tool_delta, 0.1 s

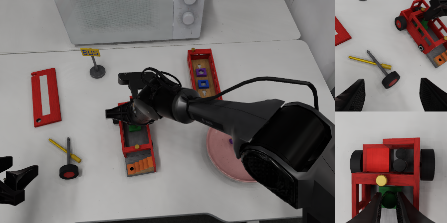R -83 615 372, -27 90 35, 96 21 20, 16. L -293 515 196, 36 67 65, 92 -15 -36, 59. Camera 693, 0 85 53, 100 0 0

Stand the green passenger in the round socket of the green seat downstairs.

R503503502500500500494 L500500500500500500501
